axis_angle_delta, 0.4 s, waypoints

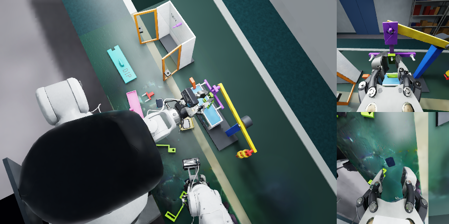R 270 -162 107, 9 24 -97, 95 -32 0, 50. L 463 116 254, 100 7 0, 7 -100 0, 19. Camera 187 -75 1213, 10 21 -97, 90 -45 0

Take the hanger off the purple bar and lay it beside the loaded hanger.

right position: 0.0 0.0 0.0; rotation: -0.59 0.70 -0.40 0.8; gripper: 4.9
left position: -1.3 -0.3 0.0; rotation: 0.81 -0.22 0.54 0.3; gripper: 0.0
